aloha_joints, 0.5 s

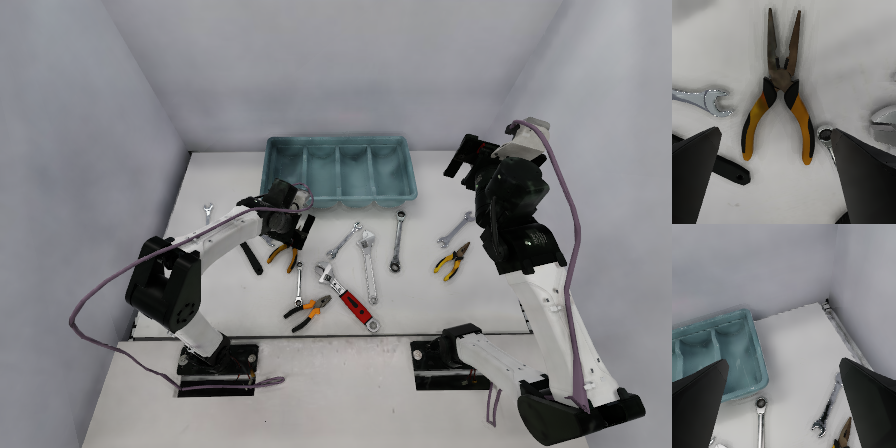R joints 12 57 70 -19 28 8, 328 -311 401, 96 -28 -7, -28 -95 -10, 93. L joints -29 97 67 -35 -4 -3, 325 138 75, 41 -15 -90, -41 -91 -4, 93. Camera -109 9 852, 53 -2 -85, -2 -100 1
[-0.503, 1.690, 1.169, -0.612, -0.066, -0.047, 1.00, 0.209, 0.988, 1.226, -0.328, 0.483, 0.146, 1.00]

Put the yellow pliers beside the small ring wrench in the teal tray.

[-0.503, 1.722, 1.184, -0.576, -0.022, -0.017, 1.00, 0.209, 0.988, 1.226, -0.328, 0.483, 0.146, 1.00]
